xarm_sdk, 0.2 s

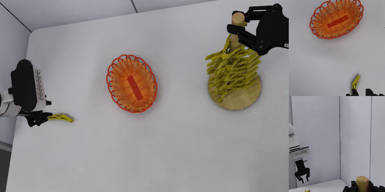R 467 -46 322, 40 91 -9, 92 -40 0, 22. L 386 410 136, 22 -5 -97, -97 -9 -22, 22. Camera 144 -12 863, 33 22 -92, 2 -97 -22
right.set_servo_cartesian([466.7, -46.5, 321.8, 178.3, -85.1, 68.3])
right.set_gripper_position(294)
left.set_servo_cartesian([385.9, 409.8, 135.7, -167.5, -3.8, -85.6])
left.set_gripper_position(301)

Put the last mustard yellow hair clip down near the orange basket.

right.set_servo_cartesian([466.5, -46.3, 321.7, 178.0, -85.1, 68.6])
right.set_gripper_position(0)
left.set_servo_cartesian([384.9, 433.2, 127.1, -167.4, -2.1, -86.4])
left.set_gripper_position(284)
